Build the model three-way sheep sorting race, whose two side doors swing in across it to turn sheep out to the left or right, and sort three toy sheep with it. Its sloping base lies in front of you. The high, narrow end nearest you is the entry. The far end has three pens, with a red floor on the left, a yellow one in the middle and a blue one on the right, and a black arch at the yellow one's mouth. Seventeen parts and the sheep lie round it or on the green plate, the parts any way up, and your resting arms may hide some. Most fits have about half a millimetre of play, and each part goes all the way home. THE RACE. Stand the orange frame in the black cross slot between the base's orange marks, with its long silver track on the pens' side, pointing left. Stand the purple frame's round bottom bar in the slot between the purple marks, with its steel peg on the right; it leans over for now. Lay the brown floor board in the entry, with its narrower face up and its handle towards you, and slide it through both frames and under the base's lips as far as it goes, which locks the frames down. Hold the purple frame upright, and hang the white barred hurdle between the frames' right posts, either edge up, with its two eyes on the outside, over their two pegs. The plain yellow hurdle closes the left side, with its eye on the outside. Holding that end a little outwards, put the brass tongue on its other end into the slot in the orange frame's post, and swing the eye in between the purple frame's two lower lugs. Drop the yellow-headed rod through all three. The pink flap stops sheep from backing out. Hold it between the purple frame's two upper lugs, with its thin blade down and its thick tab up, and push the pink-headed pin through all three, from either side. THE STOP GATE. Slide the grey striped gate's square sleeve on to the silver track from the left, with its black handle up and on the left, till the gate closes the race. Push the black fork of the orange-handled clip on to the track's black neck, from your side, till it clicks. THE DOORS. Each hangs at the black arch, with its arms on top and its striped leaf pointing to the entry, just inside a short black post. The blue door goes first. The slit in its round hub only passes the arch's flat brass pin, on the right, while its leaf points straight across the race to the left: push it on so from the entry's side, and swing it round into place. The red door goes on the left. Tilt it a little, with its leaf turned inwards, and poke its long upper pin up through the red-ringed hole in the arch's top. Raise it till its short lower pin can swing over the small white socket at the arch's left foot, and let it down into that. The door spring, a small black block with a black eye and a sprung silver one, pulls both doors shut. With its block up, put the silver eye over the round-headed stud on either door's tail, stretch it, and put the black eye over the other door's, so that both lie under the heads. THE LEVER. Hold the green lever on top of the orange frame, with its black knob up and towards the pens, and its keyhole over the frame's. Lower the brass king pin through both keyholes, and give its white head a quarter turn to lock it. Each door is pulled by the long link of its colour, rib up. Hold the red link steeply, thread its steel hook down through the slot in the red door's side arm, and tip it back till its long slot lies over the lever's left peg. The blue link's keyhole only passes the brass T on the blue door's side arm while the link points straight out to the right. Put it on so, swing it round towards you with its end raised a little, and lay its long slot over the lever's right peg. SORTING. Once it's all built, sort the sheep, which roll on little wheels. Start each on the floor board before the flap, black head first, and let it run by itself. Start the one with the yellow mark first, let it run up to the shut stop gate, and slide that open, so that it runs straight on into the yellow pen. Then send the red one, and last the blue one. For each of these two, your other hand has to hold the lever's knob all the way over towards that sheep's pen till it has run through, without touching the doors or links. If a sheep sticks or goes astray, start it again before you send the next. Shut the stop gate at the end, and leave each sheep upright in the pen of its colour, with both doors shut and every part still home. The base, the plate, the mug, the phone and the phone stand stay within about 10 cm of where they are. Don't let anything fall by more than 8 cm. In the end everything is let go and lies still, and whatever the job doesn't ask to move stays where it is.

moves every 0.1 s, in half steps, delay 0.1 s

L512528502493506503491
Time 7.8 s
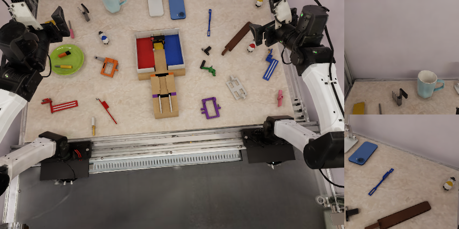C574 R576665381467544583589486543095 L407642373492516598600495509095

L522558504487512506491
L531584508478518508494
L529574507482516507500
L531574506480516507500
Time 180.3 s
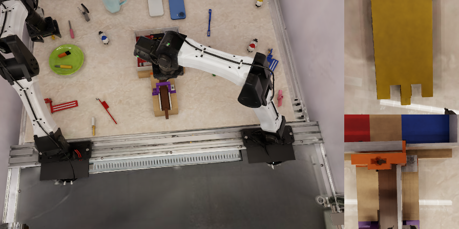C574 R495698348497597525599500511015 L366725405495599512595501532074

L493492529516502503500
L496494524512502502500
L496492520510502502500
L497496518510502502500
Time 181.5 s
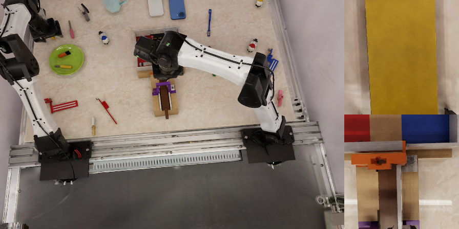C574 R495698348497597525599500511015 L366729408494598517595500532074

L501498508
L501498506
L501498504
hold
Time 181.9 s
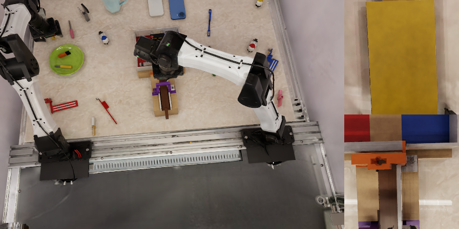C574 R495698348497597525599500511015 L365729409494598518595500532074

hold
hold
L502498500498500498460
L502498500498500498460
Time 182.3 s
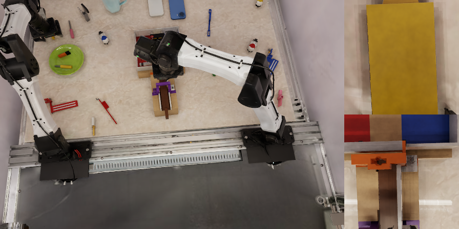C574 R495698348497597525599500511015 L365729409493598518595501531061

L502498498498500498469
L502498498498500498489
L502498500498500498490
L502498500498500500490
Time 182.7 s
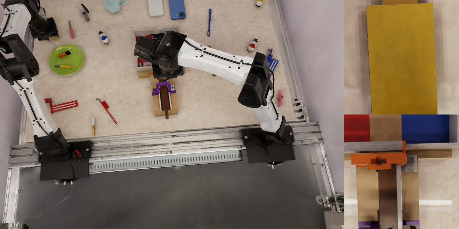C574 R495698348497597525599500511015 L365729409494598518595500531041

hold
hold
hold
hold
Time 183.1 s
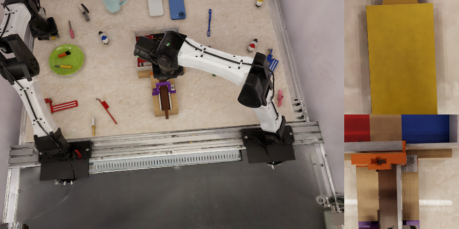C574 R495698348497597525599500511015 L366729409494598518595500531041

R501488527502504513525 L501480496498500500490
R504474554504508523525 L503462492496502497490
R503470564505508527517 L504454491
R496480564504512533500 L523440498501510496490
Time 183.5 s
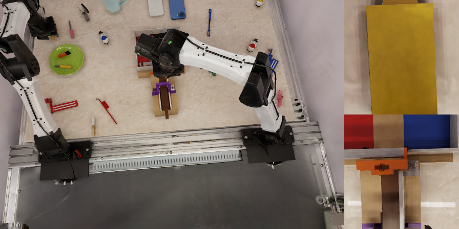C574 R495696351493596526599505509039 L366726409494598517595500531041

R482498554503512537500 L542436502503516494490
R471516533500510535500 L548434507505518495490
R464518530500510535500 L565434510509524494490
R461510534501512539500 L580438507509528494490
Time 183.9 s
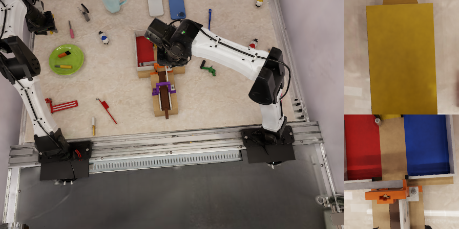C574 R495694359481593530598518504039 L369719410497598518596498526041

R463504536503514541500 L591438505512532492490
R471500527502512535500 L570436505511526494490
R470496529501512537500 L571426503515526495490
R468496529501512539500 L573418501518528493490
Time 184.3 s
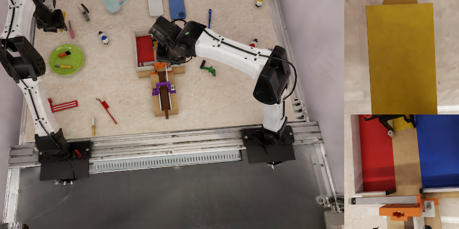C574 R492694364470589533595532500039 L381717411503598518599494513041

R470498531501512541500 L585412501520532493490
R475498526500510535500 L567420500520526493490
R473492526501510537500 L576426496518528493490
R473490526503510539500 L579432492516528493490
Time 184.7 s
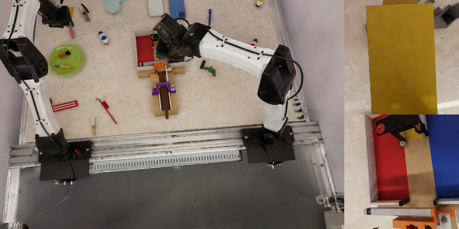C574 R489694368459584537589545496039 L393710411509597522600491498041

R475488528502510543500 L587430494518532491490
R479488525501508537500 L566436496518524493490
R479484525503508539500 L575434491518528491490
R479480525503508541500 L579432492520530489490
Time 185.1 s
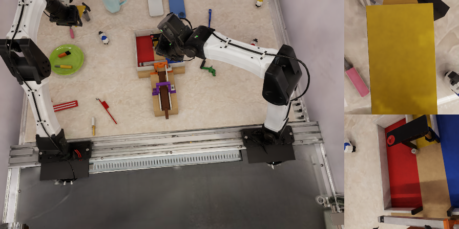C574 R488693370451578540583555493039 L402707410514597522598489487041

R482480523504508545500 L589432492522532490490
R485474526505508548500 L599430490525536488490
R487470526505508550500 L606430489525538486490
R489466524507506550500 L603430491527538487490
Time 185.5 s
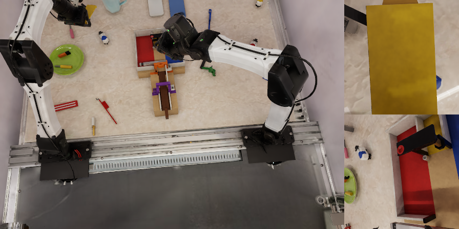C574 R488692373441568544572569491039 L415703406522595522594485470041

R492460523507504550500 L599434490527536485490
R497460518507502550500 L600440486527536485490
R499458516507502548500 L601440484525536484490
R502456511509502549500 L603442482527538485490
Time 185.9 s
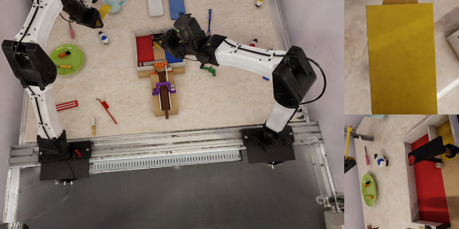C574 R489690376433557548560579490039 L427701404529593522588483456041

R507454507509500549500 L603442480528538483490
R509454506511500549500 L600446476526536482490
R516456503510498547500 L600446474526536482490
R520458500510498545500 L600446474526536480490
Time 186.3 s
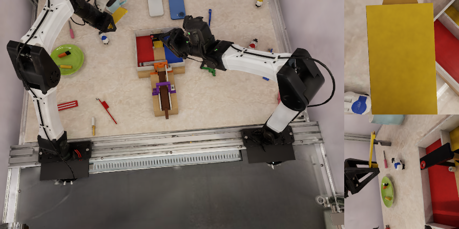C574 R492686377426542552544589492039 L443700399538590521577482439041

R525462495510498543500 L599450469526538480490
R516466493508496534500 L597452461524538480490
R505470495507496526500 L593452456522536480490
R496474497505494519500 L587452457522532482490
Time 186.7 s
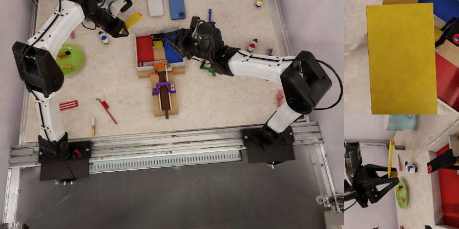C574 R496684377422532554534594493039 L455700393544588517567481428041

R497484495503494515500 L566450472519524483490
R499490494502494511500 L555450476519522483490
R501494494502496511500 L546450480519518483490
R501496496501496508500 L545454476517518483490
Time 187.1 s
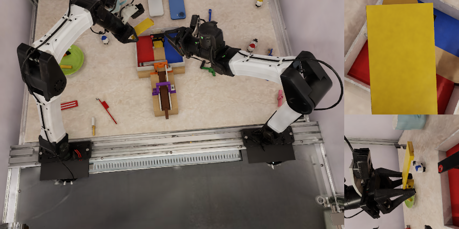C574 R495681377420527554529595495039 L464700387549586514556481420041

R500496498501498506500 L543452477517516483490
R498494500 L542450479517516483490
L537450485517514485490
L531452487515512484490
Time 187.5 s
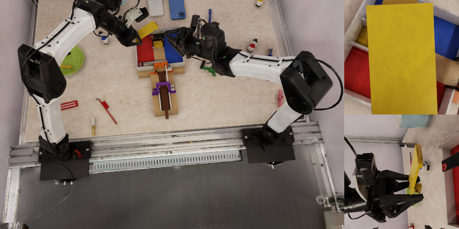C574 R495680377419524553526596496039 L468700384551585513552481417041

R500504500 L529452487515512486490
R500506500 L529454485513512486490
R500506500 L529454485513512486490
R500504500 L525454488513510486490
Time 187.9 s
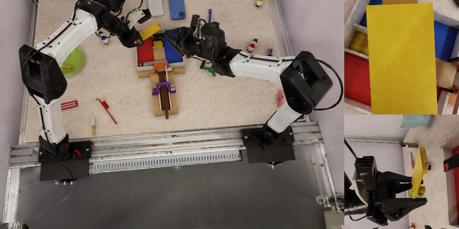C574 R495680377419524553526597496039 L471699383553584511548481414041

R500504500 L520454491513508486490
R500504500 L515454495513506486490
R500504498 L513454496513504486490
R500504498 L513454496512504488490
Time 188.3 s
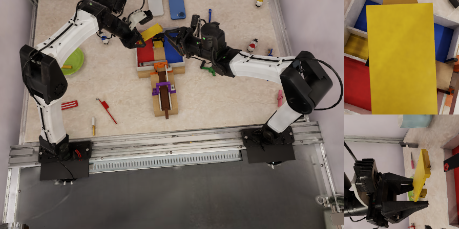C574 R495680377419524553526597496039 L471700382553584511547481414041

R500504498 L513452496512504488490
R500504498 L513456498512504488490
R500504498 L510468500508504491490
L508488499503502494490
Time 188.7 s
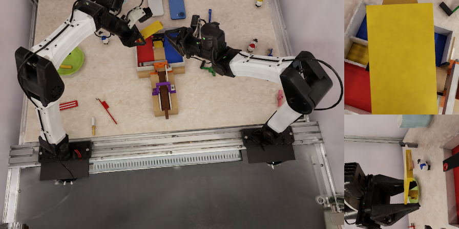C574 R495681377419524553526596496039 L473693382558580515545484412041

L504506501
L502514502
L500514502
L498514500
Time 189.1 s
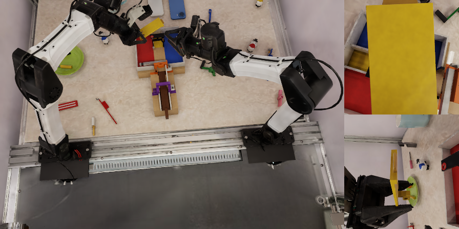C574 R495681377419525553527596496039 L473692382559579515544484411041

L498514500
L498514500
L498514500
L498514500
L498514500
R480498511502500498500 L498512500
R461496523 L498510500
R463496524 L498506500
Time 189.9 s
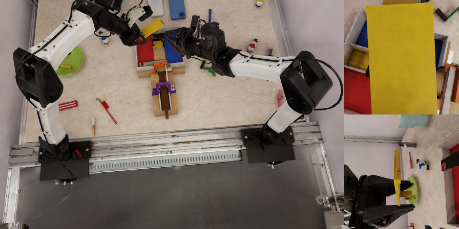C574 R495681377419525553527596496039 L473693382559579515544484412041

R453498532504500499500
R456508529
R460510527
R460510527
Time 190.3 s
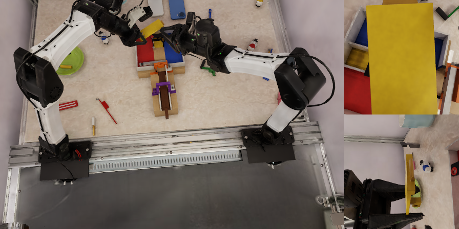C574 R491680380418524552526596496039 L473694382559580514544483412041

R465508526
R467506524
R469508523
R472510521
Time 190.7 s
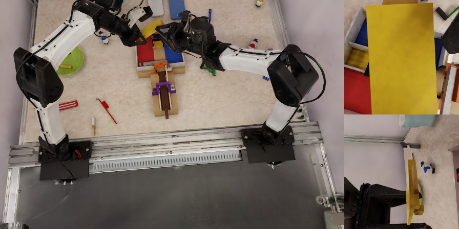C574 R487681382418524552526596496039 L473694382559580514544483412041

R471508523
R469508523
R469510523
R474508518
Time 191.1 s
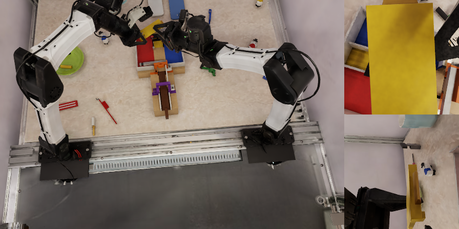C574 R485682384418524552526596497039 L473694382559580514544483412041

R479508514
R483506513
R485504514
R485504514
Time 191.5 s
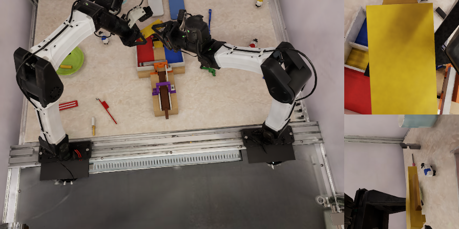C574 R484682384418525552527596496039 L473694382559580514544483412041

R486506510
R493506505
R498502502
hold
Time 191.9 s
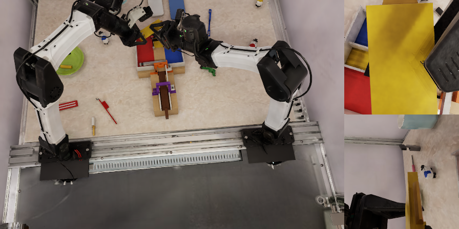C574 R482683385419525553527596497039 L473694382559580514544483412041

hold
hold
R500498500502500500461
R500498500500500500461
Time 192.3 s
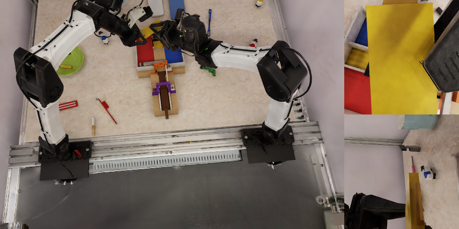C574 R482683385419525553528596497024 L473694382559580514544483412041

R500498500500500502477
R498488500
R498488500
R496488499
R498488500
R498490500
R498490500
R498490500
R498490500
R498490500
R500490500
R498490500
R500490500
R500492500
R498490500
R500492500
R500492500
R500492500 L500500500500500502514
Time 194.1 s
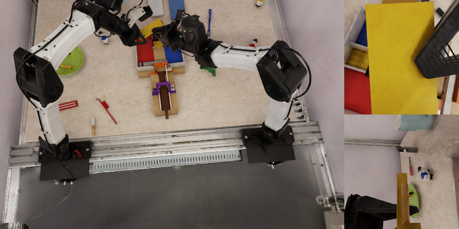C574 R482684386420526554529596496003 L473693382559580514544483412041

R498492500 L500500500500500502512
R498492500 L500500500500500502510
R506518499495502493498 L503496505
R508534499490504486497 L507494507
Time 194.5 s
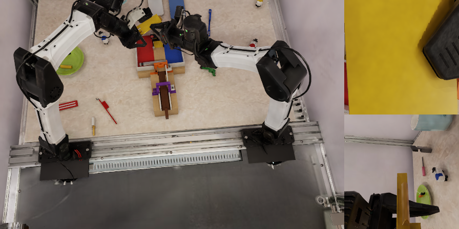C574 R481679386417517554522598502003 L472694381557581513545483412053

R508536499490504486497 L506492509505502497500
R509536498490502486498 L489474502503500496500
R509532498490502486497 L473456493499500496500
R507530497492502488498 L468440484493498493500
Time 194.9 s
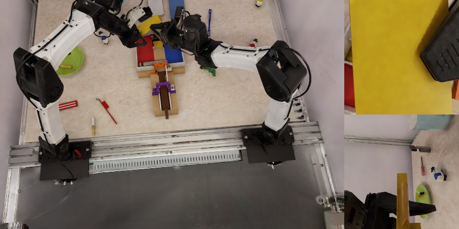C574 R481680386418520553523597500003 L472693381557581513545483412053

R506522499494502491497 L470422474490498486500
R504512501497502493497 L484398465486496475500
R504504501 L499384451480494466500
L507396452483494468500
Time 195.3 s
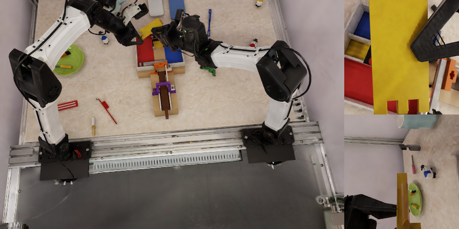C574 R482684385419525553527596496003 L470688379559580510546477414053

R496460477513488508498 L517392442478494463487
R491426450523476517498 L520390435473494460487
R493404428532464524497 L524382423465496457491
R496394412539456530497 L524374415462498454500
